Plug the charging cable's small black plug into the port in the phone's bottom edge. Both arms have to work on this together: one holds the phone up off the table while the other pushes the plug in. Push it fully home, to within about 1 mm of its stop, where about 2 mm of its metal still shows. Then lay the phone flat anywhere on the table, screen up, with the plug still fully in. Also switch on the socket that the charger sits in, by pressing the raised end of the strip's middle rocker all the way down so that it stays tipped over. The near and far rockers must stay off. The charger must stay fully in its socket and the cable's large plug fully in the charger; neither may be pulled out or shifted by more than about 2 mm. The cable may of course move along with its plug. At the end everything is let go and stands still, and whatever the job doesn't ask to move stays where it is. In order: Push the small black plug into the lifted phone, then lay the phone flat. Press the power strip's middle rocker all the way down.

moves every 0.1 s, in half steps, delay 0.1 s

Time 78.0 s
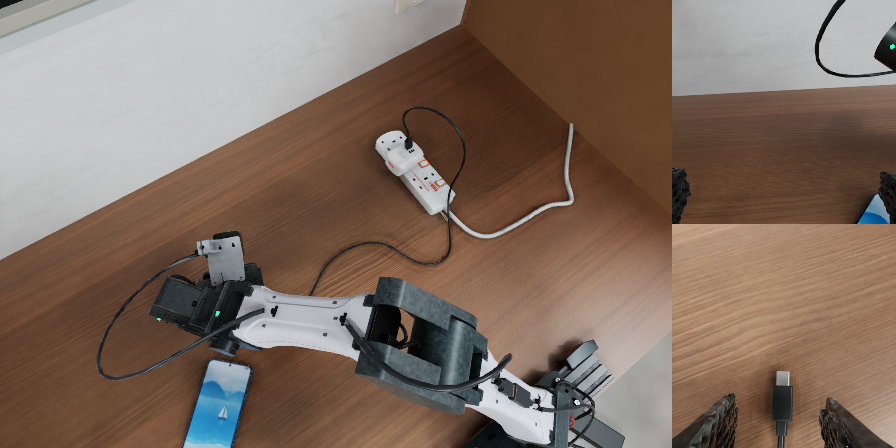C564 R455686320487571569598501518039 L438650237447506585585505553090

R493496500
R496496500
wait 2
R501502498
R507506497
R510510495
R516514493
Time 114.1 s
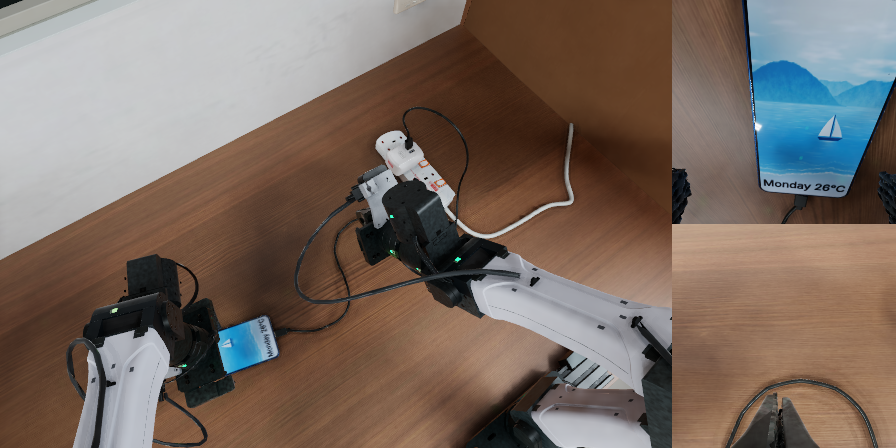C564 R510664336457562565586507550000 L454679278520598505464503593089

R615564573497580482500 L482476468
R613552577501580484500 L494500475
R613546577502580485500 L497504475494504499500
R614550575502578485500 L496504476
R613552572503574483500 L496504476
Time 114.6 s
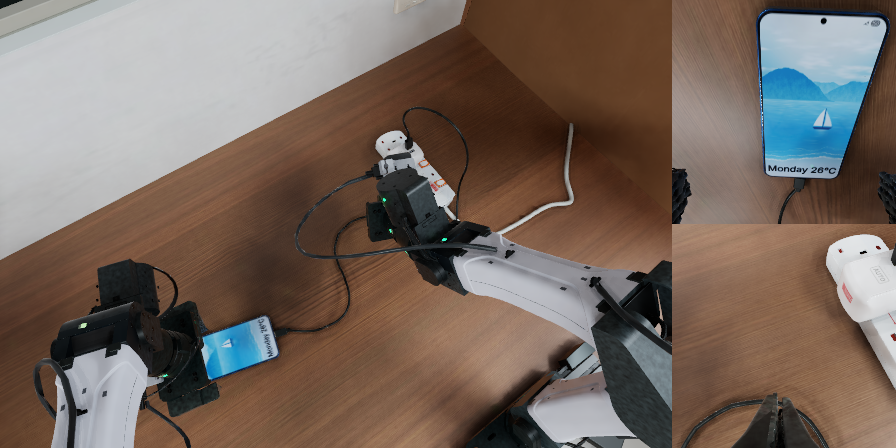C564 R520670349480564574598509518000 L452674276519598508464499593089

R606554568504568482500 L495504478
R597552560505560480500 L495504478
R591550551505554480500 L495504478
R583544533504544479500 L495504478
R582544527502540478500 L496502483
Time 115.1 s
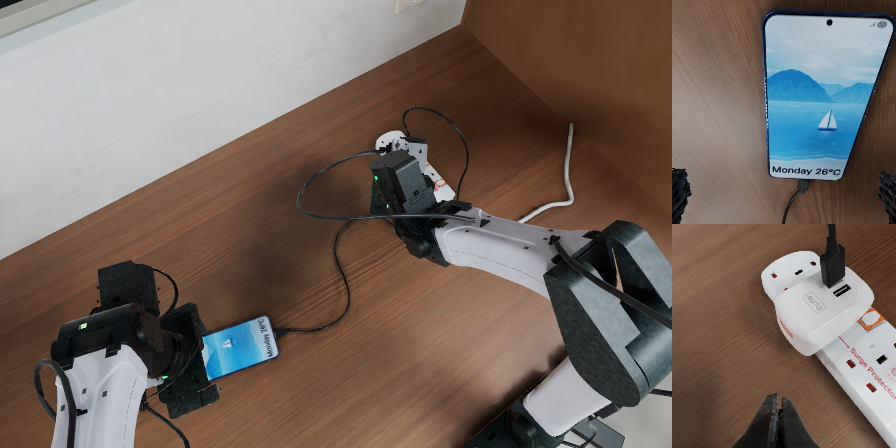C564 R527673360498563578599510494000 L452674275520598507465500594089

R579542525502538478500 L496498491
R578544527502538478500 L498494496
R578546522501536479500 L498494496
R577544520501536479500 L498494496
R577544520501534479500 L498496496
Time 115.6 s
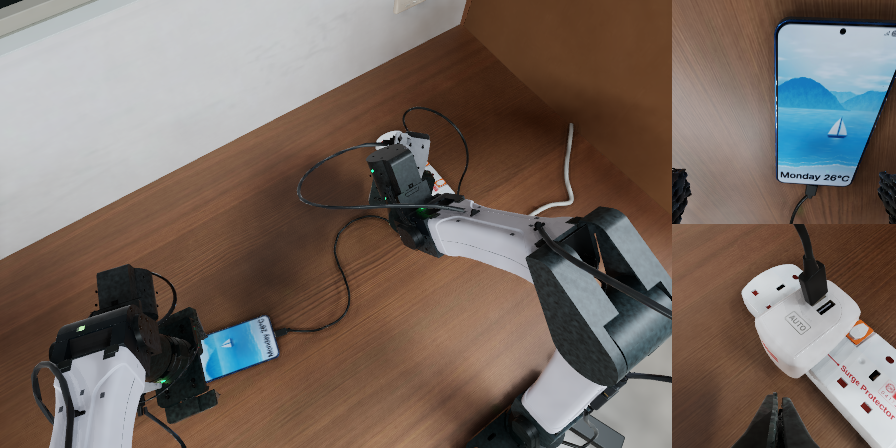C564 R529674365505561579598511486000 L451675273520598505466502594089

R576544518500534477500 L499494497
R576544514499532478500 L499494497
R573542507498530477500 L498494499
R571542504498528477500 L498494499
R569542503498526477500 L498494499
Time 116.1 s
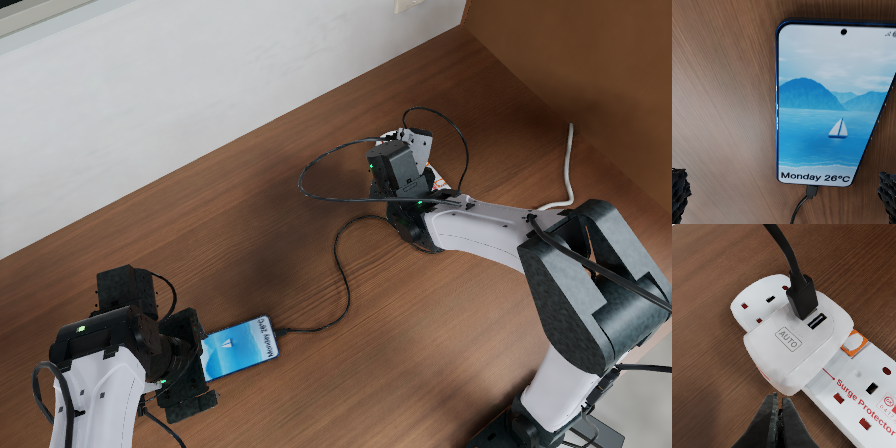C564 R530675367508560580598511481000 L451675273520598505466502594089

R568544500496526476500 L498494499
R568544500496526476500 L498494499
R568542500498526477500 L498494499
R568544500496524476500 L498496499
R569544498496524476500
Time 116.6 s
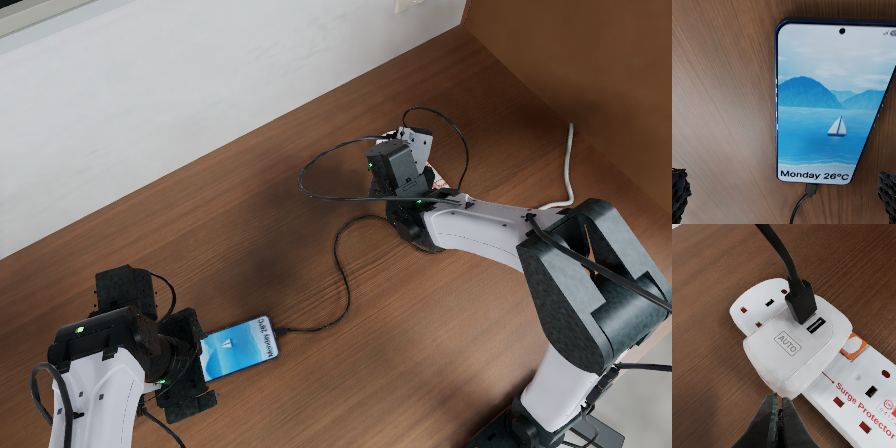C564 R531674368509559580597511481000 L451674273520598506466502594089

R568544497495524478500
R568544497495524478500
R567544499496524476500
R567544499496524476500
R567544499496524476500
R567544499496524476500
R567544499496524476500
R562536498498522480500
R549518497501518484500
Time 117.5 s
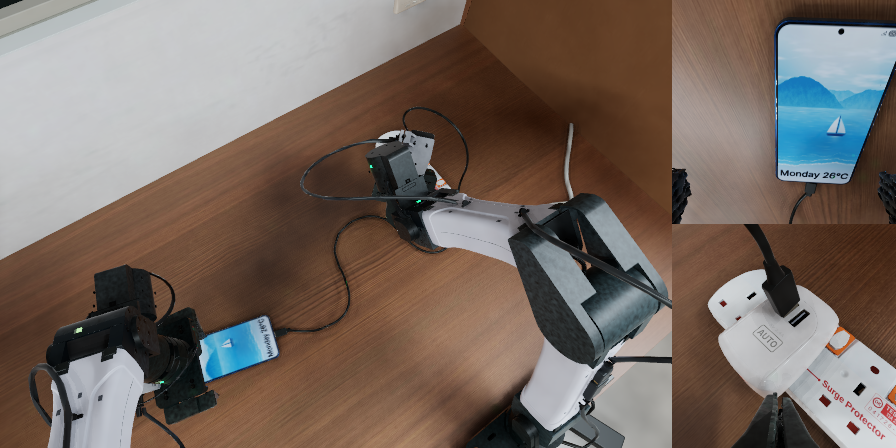C564 R534678368514561578597507477000 L451674273520598506465501594089

R534508495501514487500
R528506493502510489500
R526508492501510491500
R526508492501510491500
R526508492499510490500
R526508492499510490500
R526508492501510491500
R526508492501508491500
R540510496502514489500
R557514500505520489500
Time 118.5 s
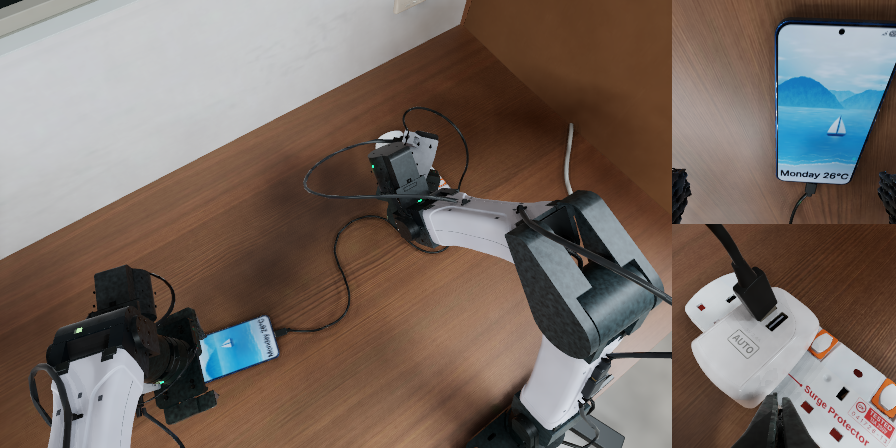C564 R536679369518560578596506474000 L451674273520598506465501594089

R563516508506524487500
R561522512504524486500
R552522511504522486500
R541514514505518489500
R534504517505514491500
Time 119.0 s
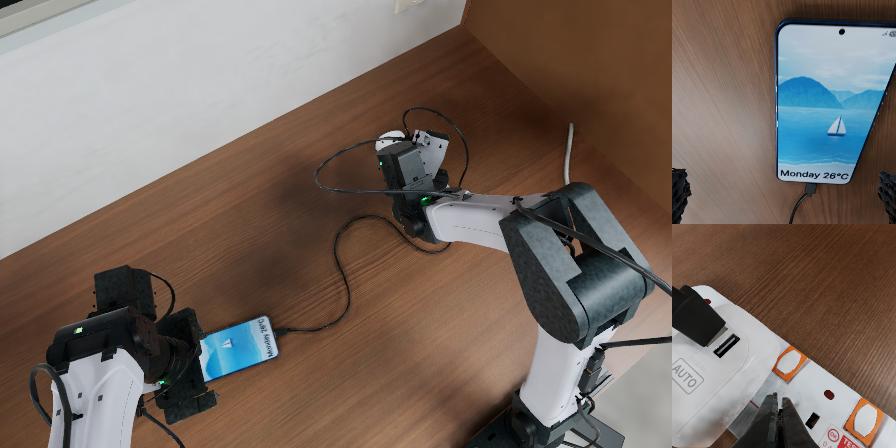C564 R543682372525558578594504467000 L451674273520598506465501594089

R529500518505512491500
R525498513504510490500
R523504509504508490500
R523506509503508492500
R525510506501508491500
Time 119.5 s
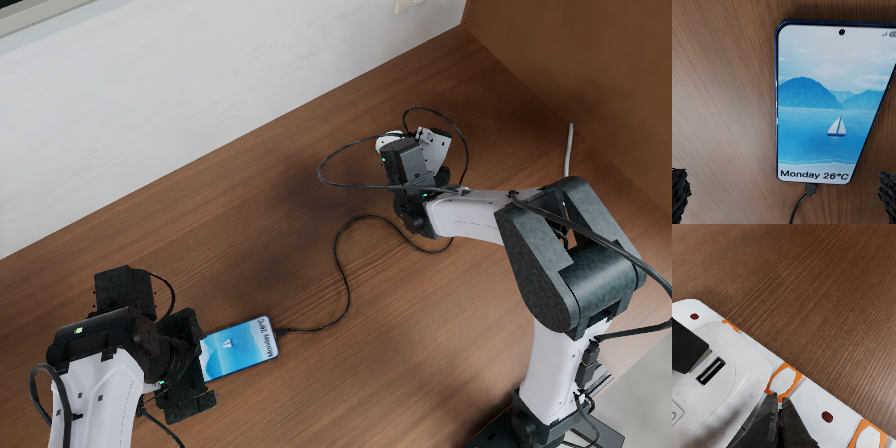C564 R544682375527556578593505464000 L451674273520598506465501594089

R521512504501506491500
R518506504501506491500
R516504501501506491500
R517502499499506490500
R517502499501506491500
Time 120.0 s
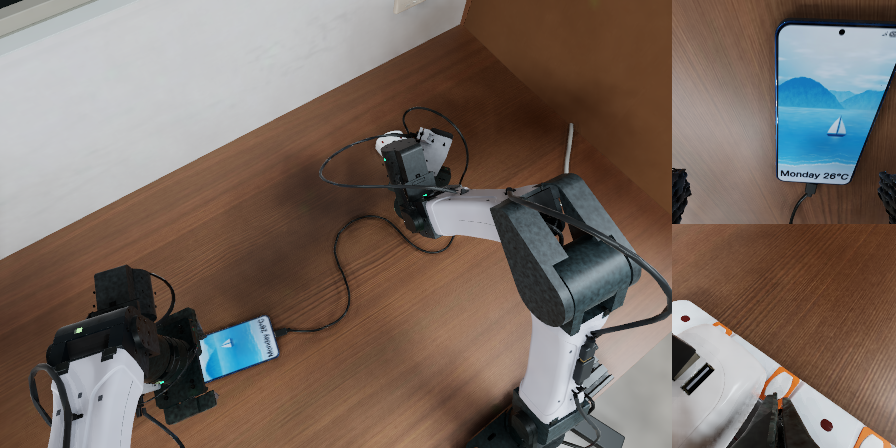C564 R545684376527556578593506463000 L451674273520598506465501594089

R517502499501506491500
R517502499499506490500
R517502499499506490500
R517502499501506491500
R517502499499506490500
R517504499499506490500
R517504499499506490500
R518504497499506490500
R518502497499506490500
R518502497499506490500
R517502499501506491500
R518502497499506490500
R518502497499506490500
R517502499501506491500
R518502497499506490500
R518502497499506490500
R518502497499506490500
R518502497501506491500
R518502497499506490500
R518502497499506490500
R518502497499506490500
R521502501499506490500
R521504504499506490500
R521504504499506490500
R519504500499504490500
R517502499499504490500
R517502499501504491500
R517502499501504491500
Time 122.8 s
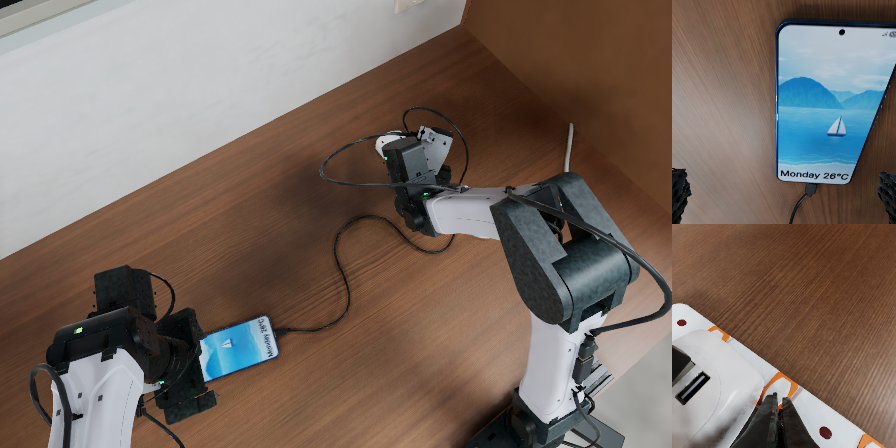C564 R546684376528556578593505463000 L451674273520598506465501594089

R517504499501504491500
R517506496499506490500
R518506494498506492500
R518506494498506492500
R518506494498506492500
R518506494498506492500
R518506494498506492500
R518506494498506492500
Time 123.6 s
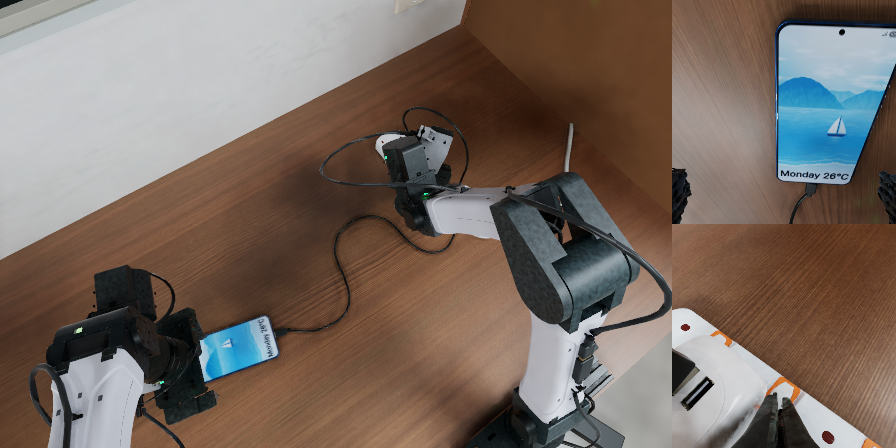C564 R546684377528555579593505463000 L451674273520598506465501594089

R515506495498504492500
R511504497499502494500
R507502497
R504502498
R502502497
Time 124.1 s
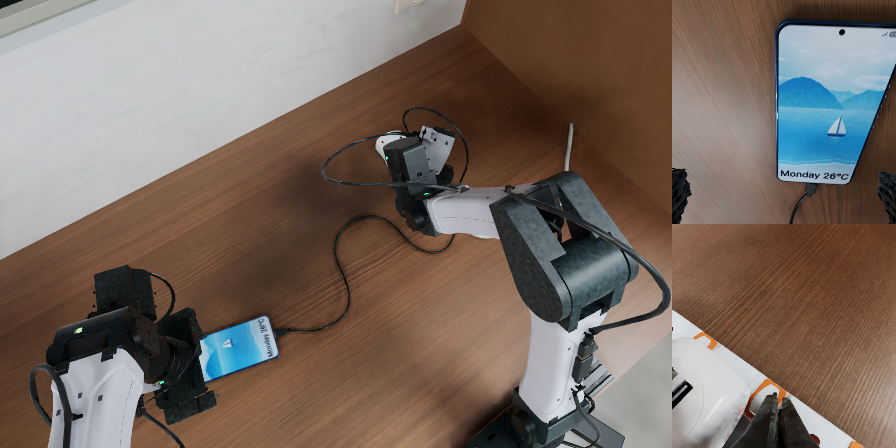C564 R548684377531555578592503461000 L451674273520598506465501594089

hold
R502502497
R502502497
R502502497
R502502497
hold
R501504498
R493500489
R483500478
R481498470
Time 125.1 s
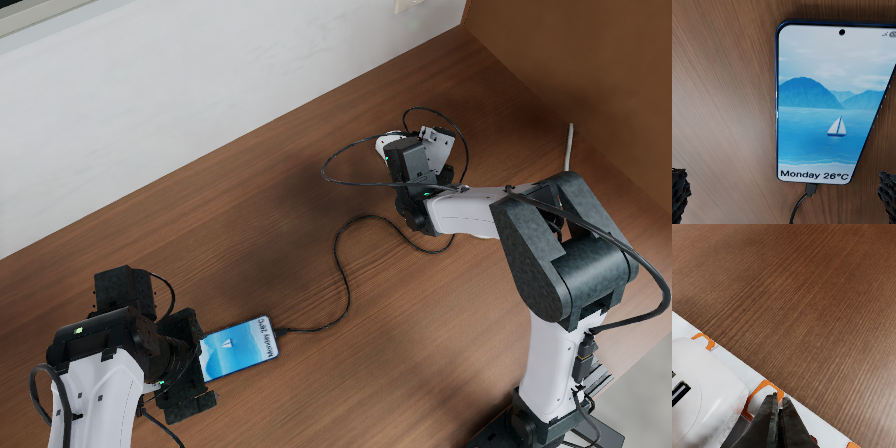C564 R548684376532555578592502461000 L451674273520598506465501594089

R481494462
R487490480
R493488496
R496488507
R496488507
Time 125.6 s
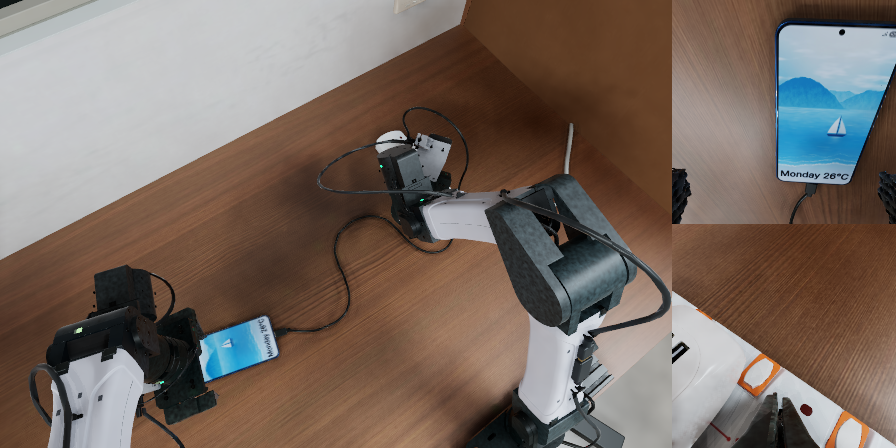C564 R547685373533555577592499461000 L451674273520598506465501594089

R495490511
R495490516
R496492521504500505500
R494492525504498505500
R491494523504498505500
R489492517504496505500
R489492514503496507500
R487492513501496506500
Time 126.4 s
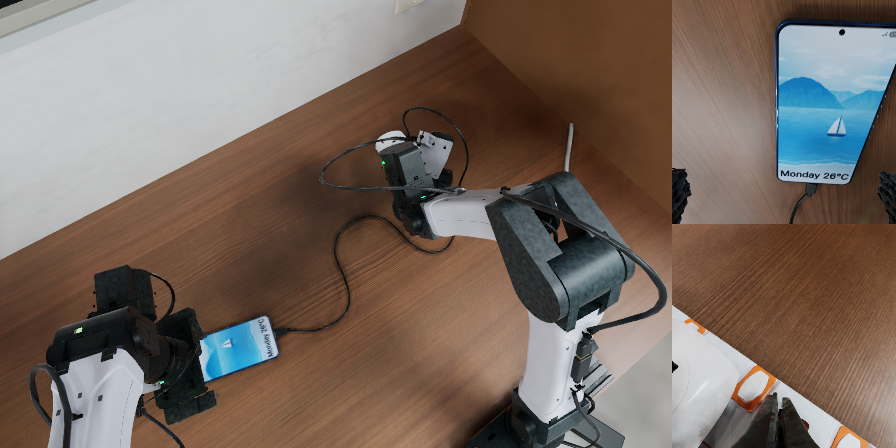C564 R548685375534555577592499460000 L451674273520598506465501594089

R487494513503496507500
R485492512503496507500
R485494512501496506500
R485494512503496507500
R485494512503496507500
R485494512503496507500
R485494512501496506500
R485494512501496506500
R485494512503496507500
R486494510501496506500
R486494510501496506500
R486494510501496506500
R485494512503496507500
R486494510501496506500
R489496510
R489496510
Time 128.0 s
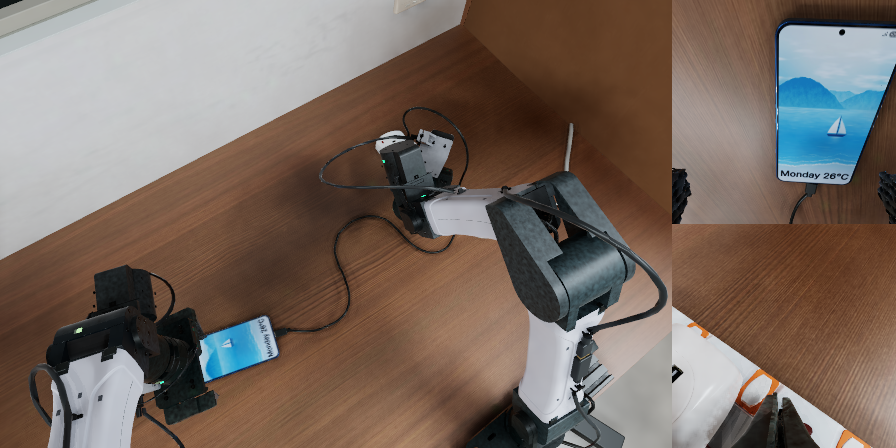C564 R548685375533555577592500460000 L451674273520598506465501594089

R490496508
R490496508
R491496506
R490496508
R490496508
R488496509
R486496510
R483496513
R481494512
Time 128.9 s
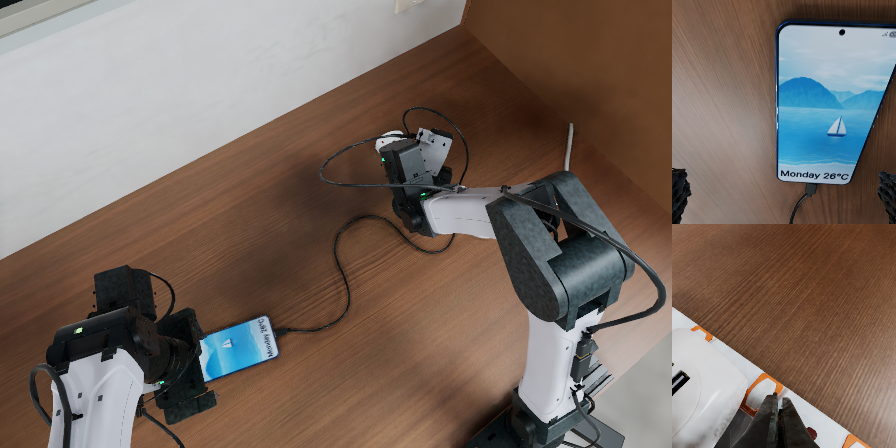C564 R548685376533555577592500461000 L451674273520598506465501594089

R484496511
R488496509
R489496507
R487496506
R489496507
R489496507
R490496505
R490498505
R490496505
R490496505
R490498505
R490496505
R490498505
R490498505
R490496505
R490498505
R490498505
R490498505
R490496505
R490496505
R490496505
R490498505
R491498504
R492498505
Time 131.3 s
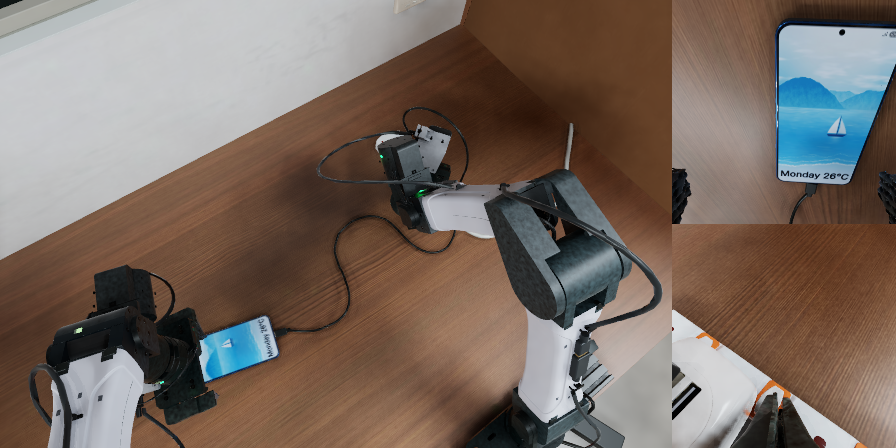C564 R547684377533555577592500461000 L451674273520598506465501594089

R492498505
R490500505501500506500
R489502507503500507500
R489504507503498507500
R490506505503498507500
R490506505503500507500
R491510504501500506500
R493516500
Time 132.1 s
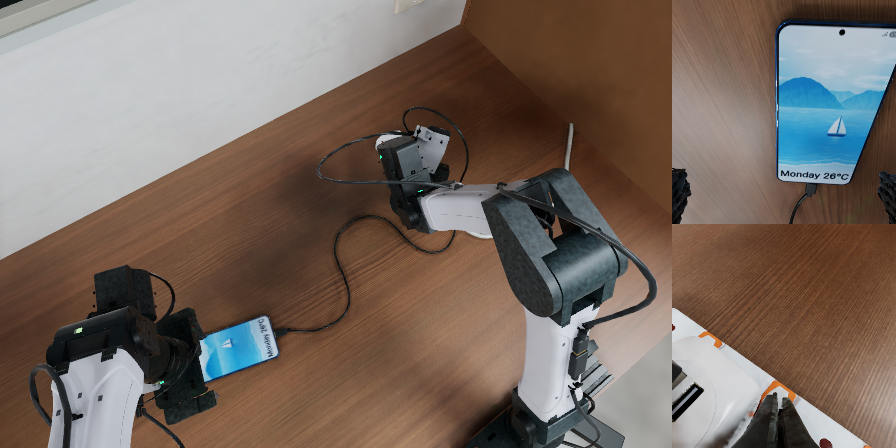C564 R547685378533555577592500461000 L451674273520598506465501594089

R492520497499498506500
R491526495497498505500
R491532492494496506500
R492532490492496505500
R491534488492496505500
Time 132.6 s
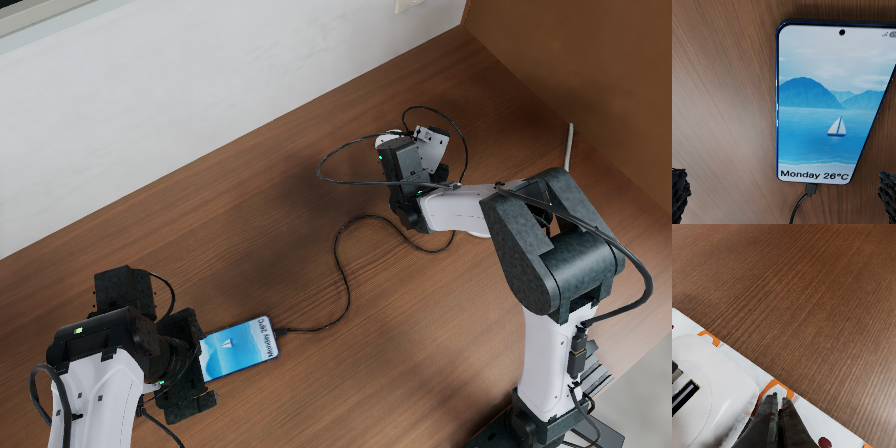C564 R547685378533554578592501460000 L451674273520598506465501594089

R492540486491496504500
R493546484488496504500
R493552481488494504500
R493552481488494504500
R500500500500500500500
R500500500
hold
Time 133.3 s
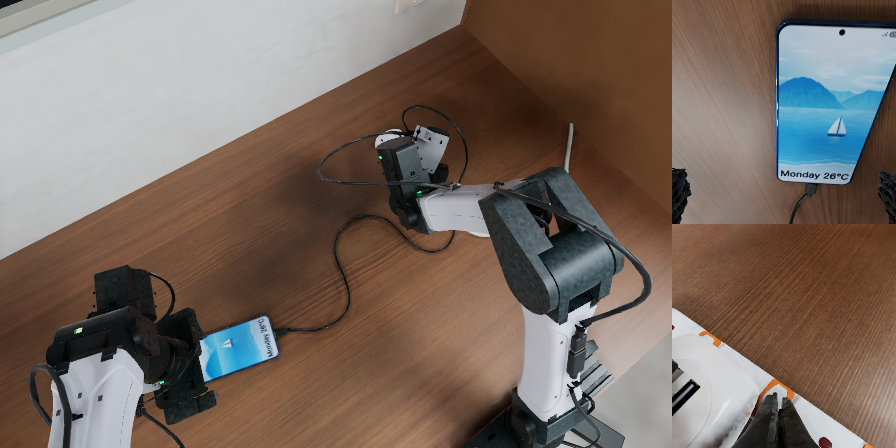C564 R546685378533553578592502460000 L451674273520598506465501594089

R496502500
R493490493
R490478486498498503500
R486470470
R476460455
R467452442503498507500
R471448437506500506500
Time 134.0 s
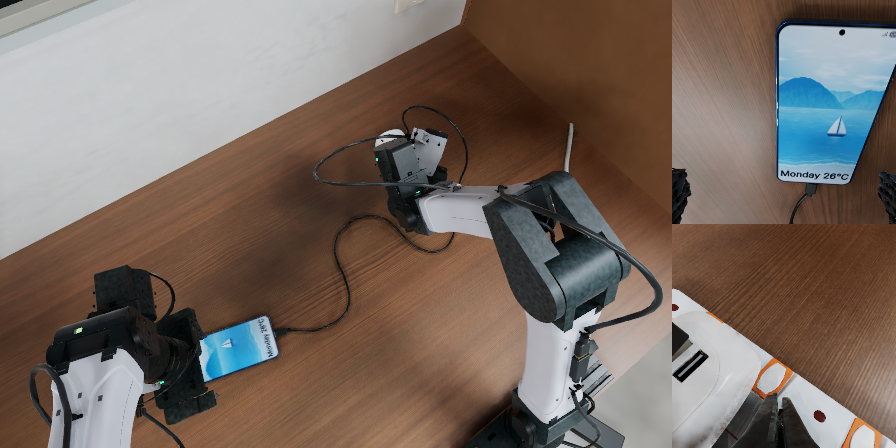C564 R544684373532557576593498463000 L451674273520598506465501594089

R481450446510504506500
R489456453509506505500
R493466458508506503500
R494466464508506503500
R497468467508504503500
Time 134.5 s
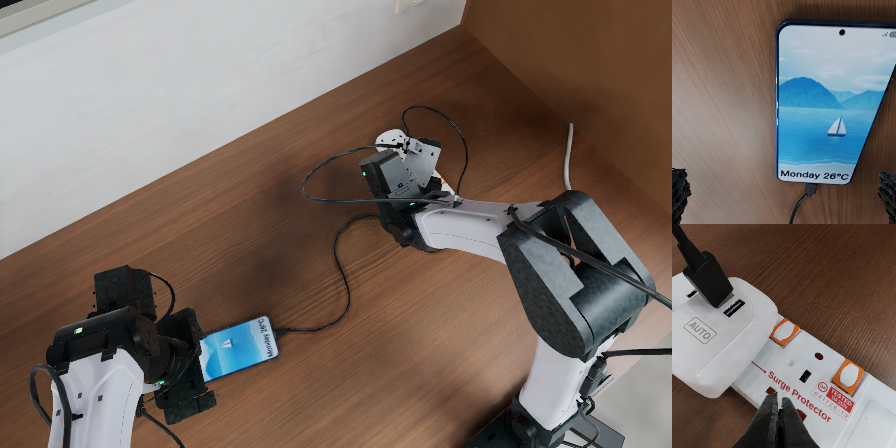C564 R540679365531557576593499463000 L451674273520598506465501594089

R499470471508504503500
R500472474508504503500
R500474474507504504500
R500474474507504504500
R501474475507504504500
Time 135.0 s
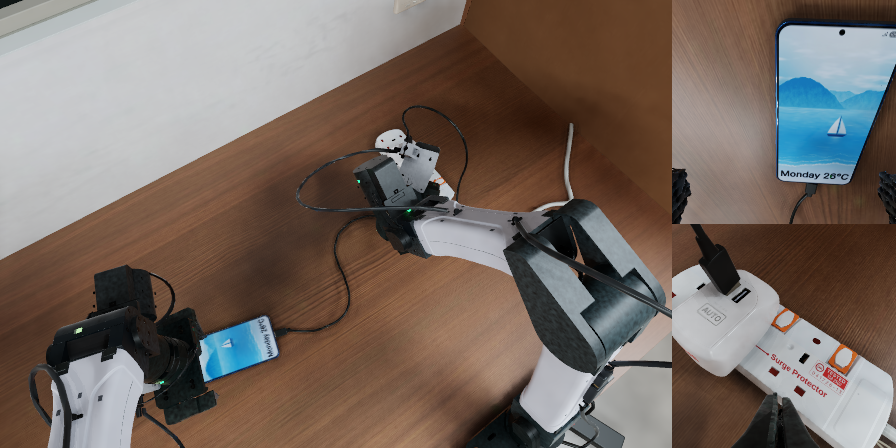C564 R538677362530557576593500463000 L451674273520598506465501594089

R501476479508504503500
R503480483506504501500
R506482487506504501500
R506482487506504501500
R505482489506504501500
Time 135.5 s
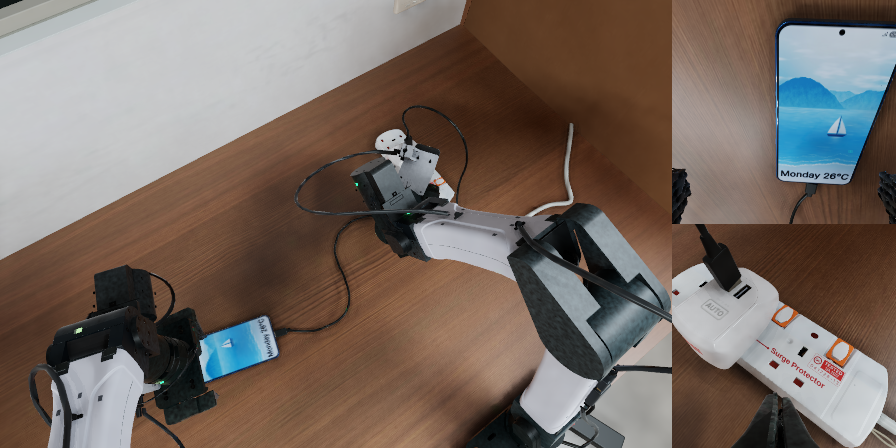C564 R538676361531557576593500463000 L451674273520598506465501594089

R505482489506504501500
R505482489506504501500
R504482490506502501500
R502482489506502501500
R502482489506502501500
R502482489506502501500
R504482490506502501500
R504482490506502501500
R503484492505502503500
R503486492
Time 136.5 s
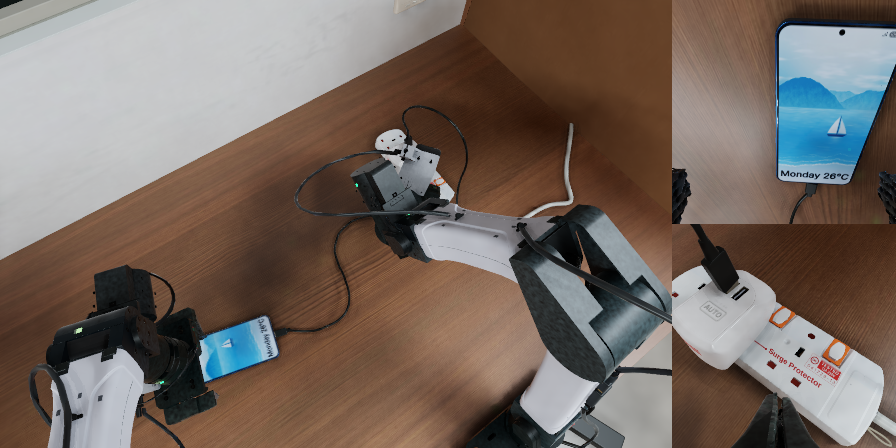C564 R538676360531556577593500462000 L451674273520598506465502594089

R503488492
R503488492
R503488492
R503488492
R503488492
R503488492
R503488492
R501490494
R502496497
hold
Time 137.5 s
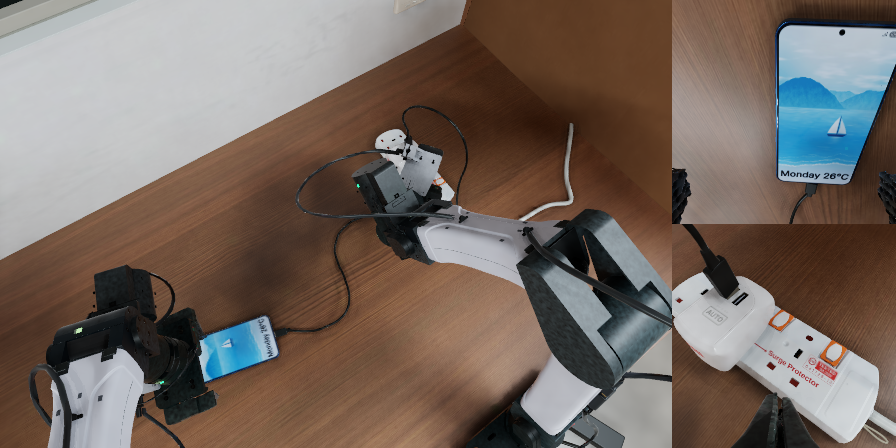C564 R538674359531555577592502462000 L451674273520598506465502594089

hold
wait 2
R505508515
R510514530
R516522543
R519536549495498497500
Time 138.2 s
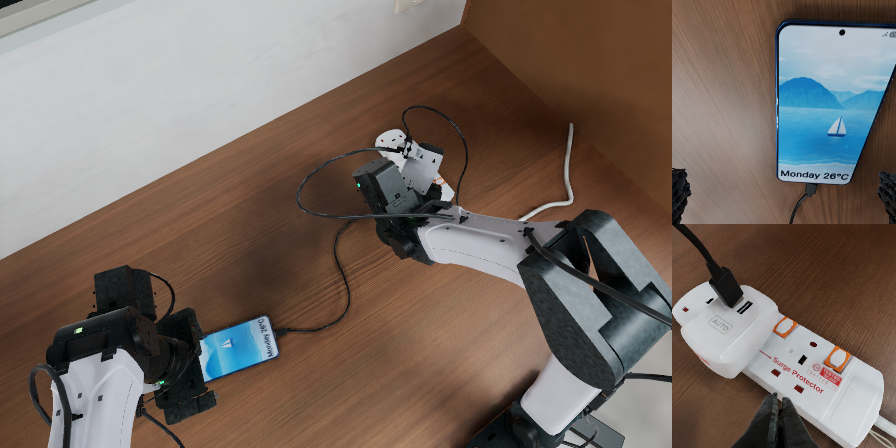C564 R538673361530553579592505461000 L451674273520598506465502594089

R516542554493496496500
R510538560493494496500
R504530561494494499500
R503528556496494500500
R500526549496494500500
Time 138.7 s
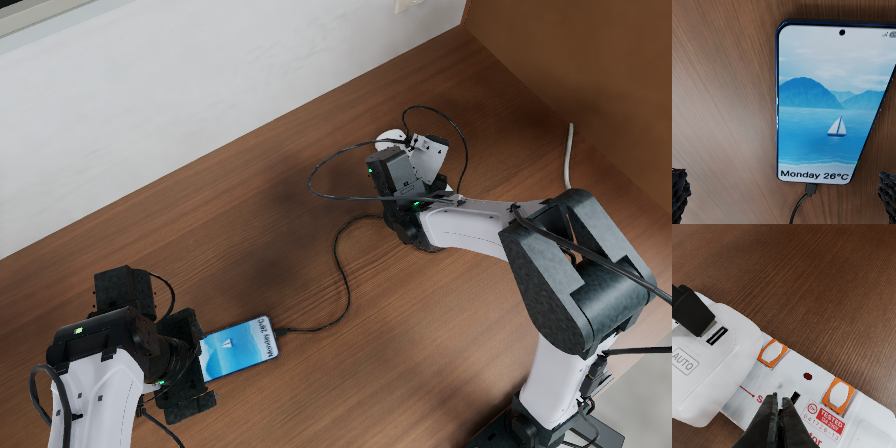C564 R543678369533554578591503459000 L451674273520598506465502594089

R502524543496492500500
R501522540496494500500
R500520538496494500500
R496518533497494501500
R497520528497494501500
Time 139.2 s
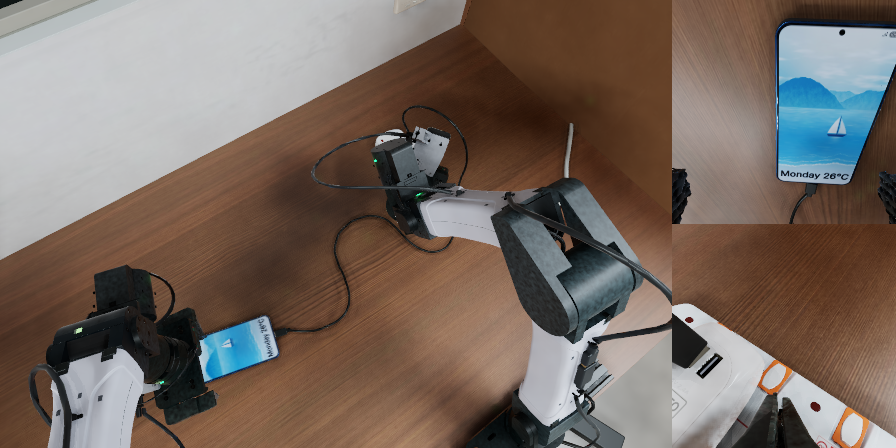C564 R545680374533554578591502460000 L451674273520598506465502594089

R498522527497494501500
R496526526496494500500
R497528524496494500500
R495522523497496501500
R496518521
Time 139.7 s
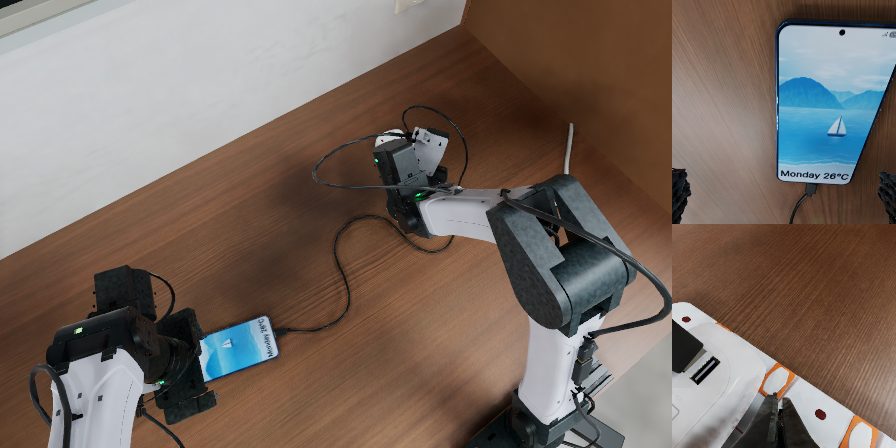C564 R545682375532554578592502460000 L451674273520598506465502594089

R496514521
R496514521
R496514521
R496514521
R496514521
R496514521
R496512514
R496506507
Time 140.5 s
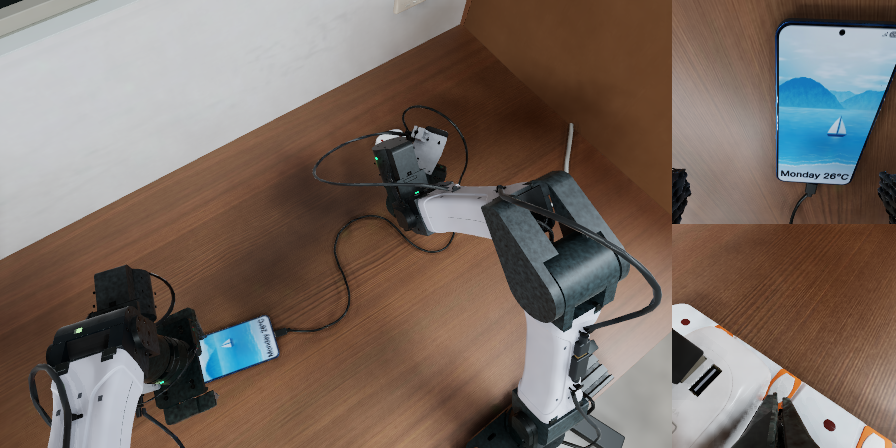C564 R545684377532554578592502461000 L451674273520598506465502594089

R497502505
R498500503
R498500503
R498500503
R498500503
R500500504
R498500503
hold
hold
R498500503
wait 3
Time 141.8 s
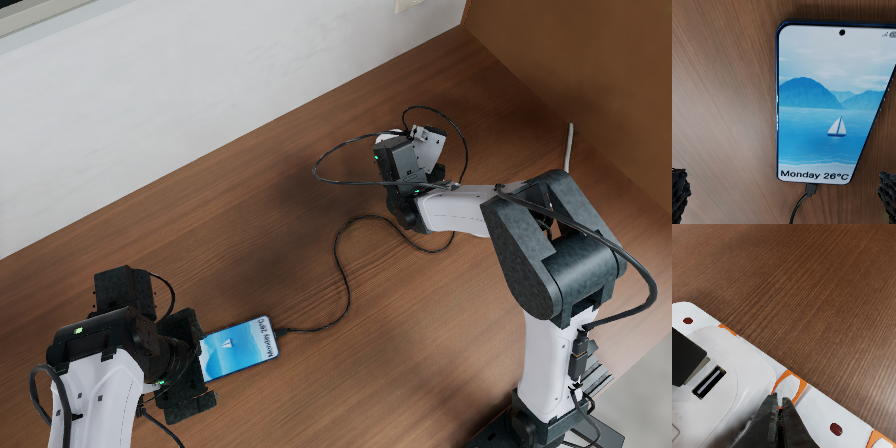C564 R544684377531555578592502461000 L451674273520598506465502594089

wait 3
R505500503
R510498506
R512500507
R507502504
R502504501
R500506500
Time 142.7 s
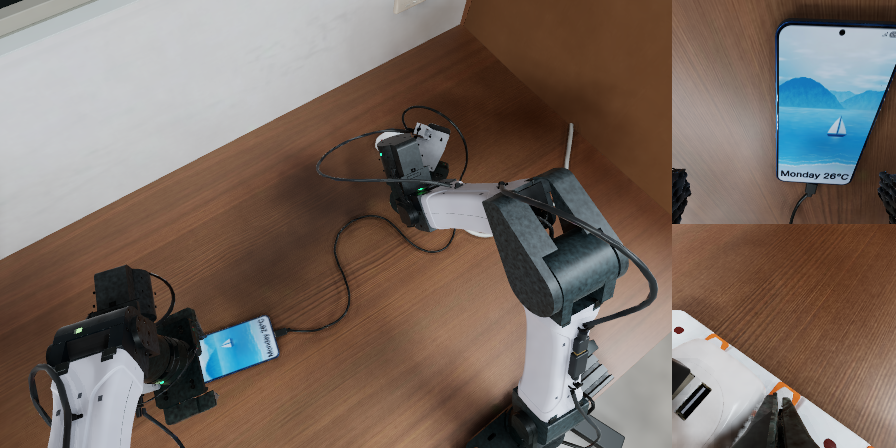C564 R546684379531555578592502461000 L451674273520598506465502594089

R500508500
R501510498
R501512498
R501516494496500500500
R501522491494498499500
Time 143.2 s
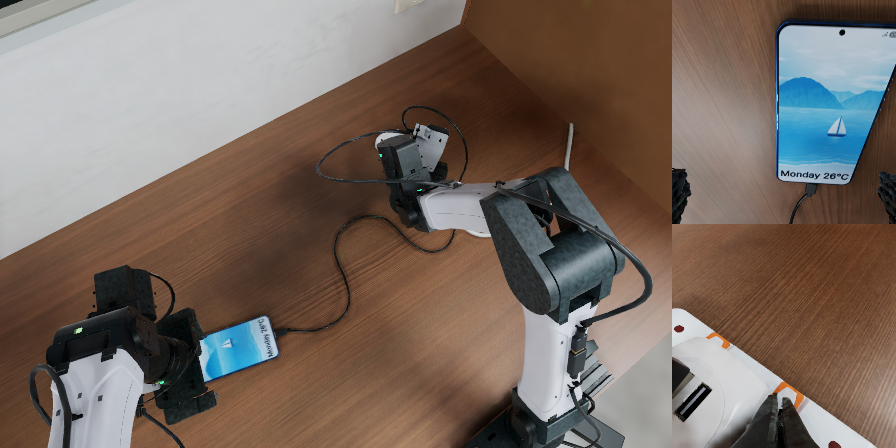C564 R546685379531554578592503462000 L451674273520598506465502594089

R502526489492498497500
R501532487489498498500
R501532487489498498500
R501538484489496498500
R500544481487496499500
R502550478485496498500
R503554476483496497500
R503554476483496497500
R502560473483496497500
R502566471480494497500
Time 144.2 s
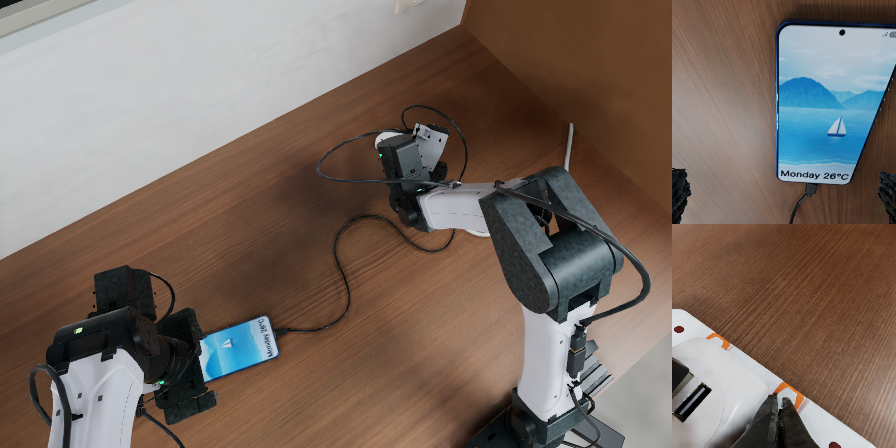C564 R545685380531554579592503462000 L451674273520598506465502594089

R500500500500500500500
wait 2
R498504499
R498492492
R499480483496498500500
R493472465
R488462450496500500500
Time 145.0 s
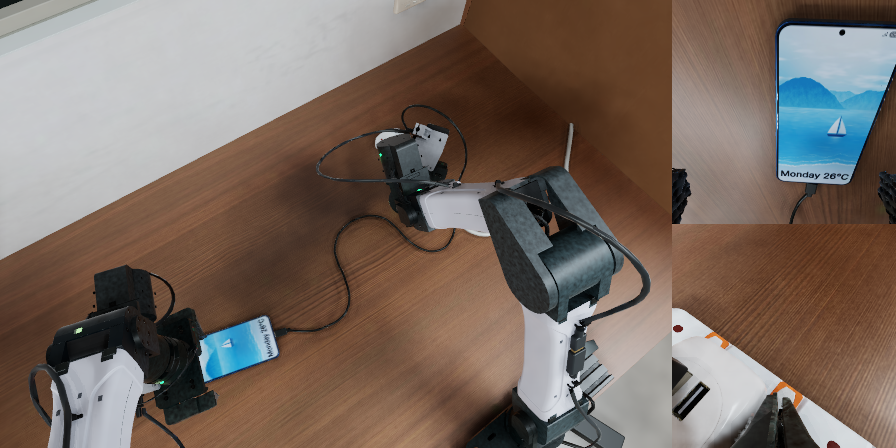C564 R546685379531555577592501462000 L451674273520598506465502594089

R482454437
R477452431
R482458435506504501500
R492464444506506501500
R499470448506508499500
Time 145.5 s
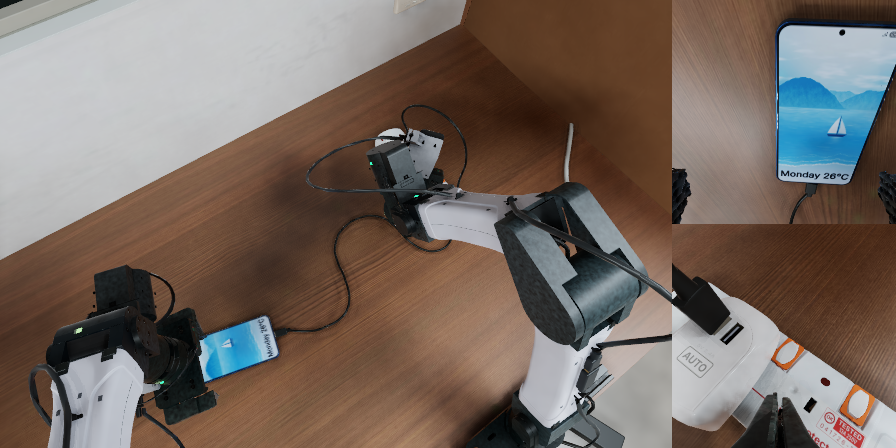C564 R541680370529557577593501464000 L451674273520598506465502594089

R502472454506508499500
R504474460506508499500
R506476464504508500500
R506476464504506500500
R506476464506506499500
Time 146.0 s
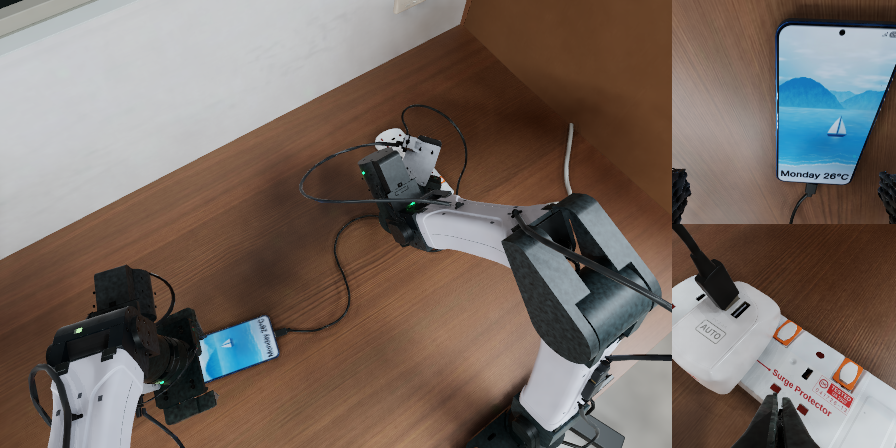C564 R539677365529557577593501464000 L451674273520598506465502594089

R504478463504506498500
R507480466504506498500
R510482473506506499500
R512484477506506499500
R512486477504506498500
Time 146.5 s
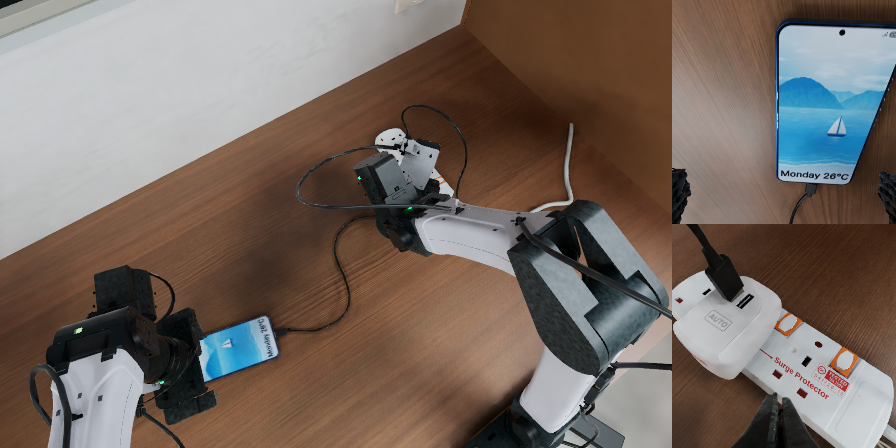C564 R538676363529557577593501463000 L451674273520598506465502594089

R511486479504504498500
R511486479504504498500
R511486479504504498500
R511484479504504498500
R510484480504504498500
R510486480504504498500
R511486479504504498500
R511486479504504498500
R510486480504504498500
R511486479504504498500
R510486480504504498500
R510486480504504498500
R510486480504504498500
R511486479504504498500
R510486480504504498500
R509486485
R508490486
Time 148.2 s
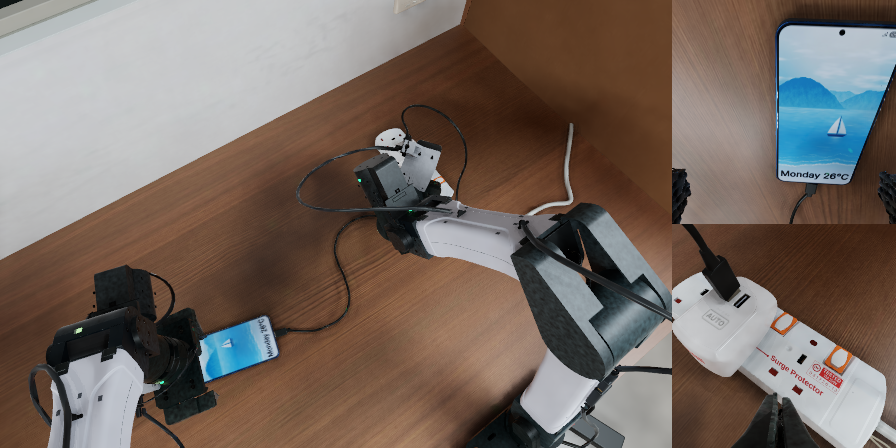C564 R538675362530556577593501463000 L451674273520598506465502594089

R508492486
R508492486
R508492486
R508492486
R508492486
R506492490
R503496495
hold
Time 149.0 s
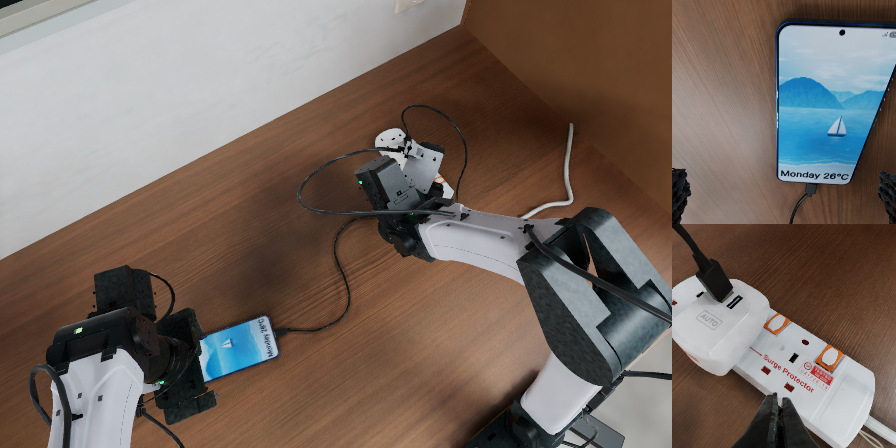C564 R539674361531555577592501462000 L451674273520598506465502594089

hold
hold
R501502498500500500540
R501502498500500500540
R501502498500500500540
R500500500500500500540
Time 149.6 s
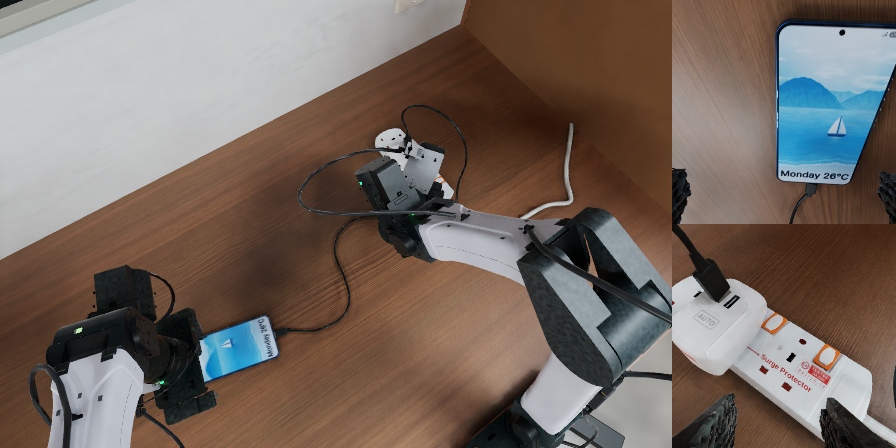C564 R539674360532555577592501462048 L451674273520598506465502594089

R500500500500500500540
R500500500500500500521
R500500500500500500506
hold
hold
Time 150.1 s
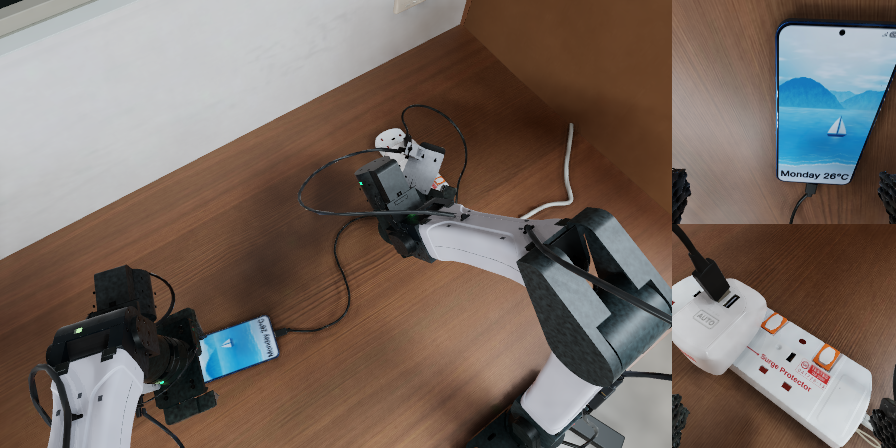C564 R539674360532555577592501462088 L451674273520598506465502594089

hold
hold
hold
hold
hold
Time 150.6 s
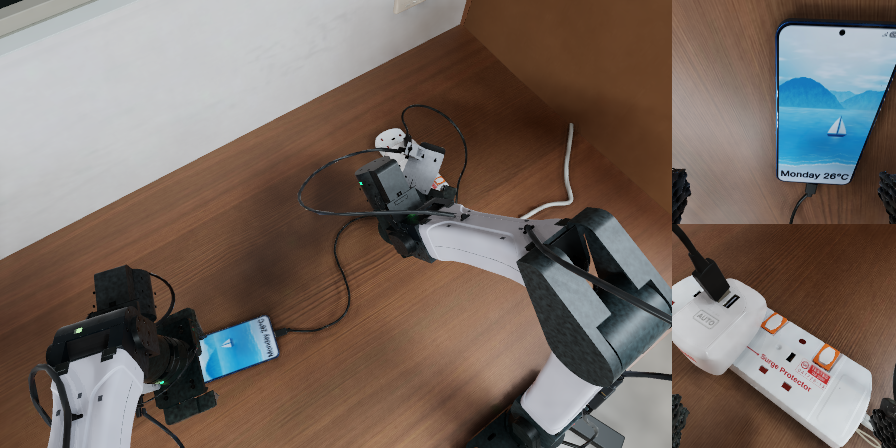C564 R539674360532555577592501462089 L451674273520598506465502594089

hold
hold
hold
hold
hold
